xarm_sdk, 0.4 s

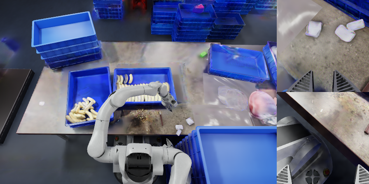R 139 -200 20, 56 26 -79, 67 -70 24, 119. L 425 -294 135, -7 -45 -89, -69 67 -28, 37. Camera -123 16 1330, 51 -1 -86, 2 -100 2
right.set_servo_cartesian([139.3, -200.0, 19.6, 163.3, -34.5, 53.2])
right.set_gripper_position(844)
left.set_servo_cartesian([425.2, -294.0, 135.4, -162.4, -21.0, -140.6])
left.set_gripper_position(265)

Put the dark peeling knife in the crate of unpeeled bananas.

right.set_servo_cartesian([139.2, -200.1, 19.4, 163.2, -34.4, 53.1])
right.set_gripper_position(843)
left.set_servo_cartesian([376.8, -244.0, 99.4, -172.7, -7.9, -157.7])
left.set_gripper_position(274)
